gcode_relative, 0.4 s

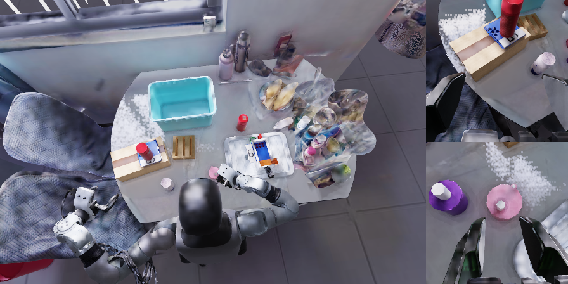R 214 -71 72, 40 54 -74, 80 -60 -1, 35. L 147 358 246, 73 -35 -59, -41 -91 4, 82. Camera -21 -20 1068, 37 -2 -93, -8 -100 -1

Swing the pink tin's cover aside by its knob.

T1 G91 G1 X9.1 Y17.1 Z-14.0 A0.0 B0.2 C0.3 S26.4
